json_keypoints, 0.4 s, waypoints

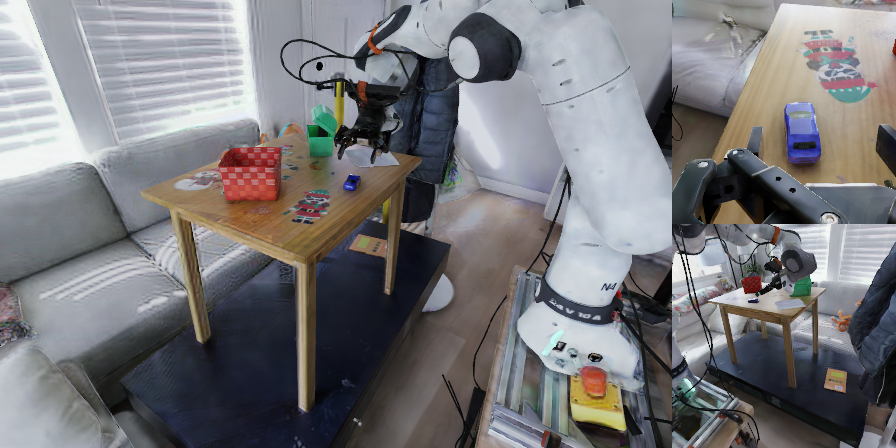R 527 -68 56, -16 87 -46, 98 17 0, 83. Camera 145 670 366, 44 -73 -52, -86 -51 1
{"arm": {"points": [546.0, -172.6, 111.8, 476.7, -76.9, 56.2, 578.0, -58.9, 56.2]}}

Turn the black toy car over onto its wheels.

{"arm": {"points": [545.8, -191.2, 144.9, 474.1, -96.2, 89.4, 579.5, -77.5, 88.5]}}
